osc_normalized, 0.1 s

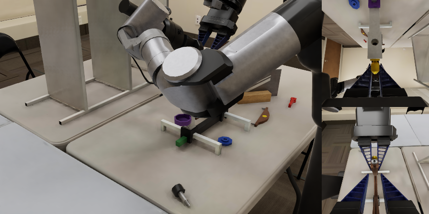R 381 29 298, 0 74 -68, 100 0 1, 37. L 381 57 295, 0 -84 -54, 100 0 0, 20. Camera -206 912 640, 58 -68 -45, -76 -65 0

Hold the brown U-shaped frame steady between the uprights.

[-0.001, 0.013, -0.014, 0.000, 0.000, 0.000, 0.27, 0.000, 0.000, 0.000, 0.000, 0.000, 0.000, 1.00]
